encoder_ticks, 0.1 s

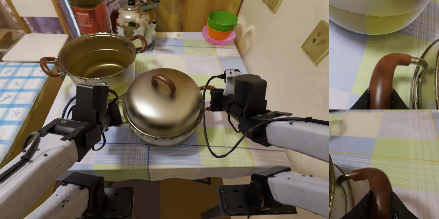R joints 15 66 19 18 3 11, 327 -152 105, 86 17 -48, 12 -98 -13, 17. L joints -12 47 21 -18 -14 -20, 262 215 95, 73 9 -68, 19 -98 8, 17. Camera -71 39 558, 59 -2 -81, -2 -100 1
2222,2796,2261,2258,2080,2170,17,1911,2584,2291,1842,1889,1825,17

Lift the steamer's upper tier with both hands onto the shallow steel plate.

2221,2810,2254,2284,2068,2162,0,1917,2617,2314,1845,1894,1820,0
